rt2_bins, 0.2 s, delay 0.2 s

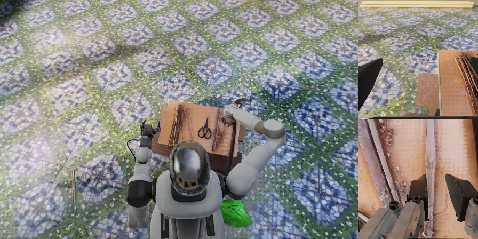R 555 -348 42, 15 -9 -99, -48 -88 0, 24. L 539 212 210, 96 -14 -25, -15 -99 -1, 98. Camera -176 27 1479, 49 0 -87, -5 -100 -2

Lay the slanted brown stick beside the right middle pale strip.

0 129 128 124 127 128 128 196 128 128 128 128 128 128 0
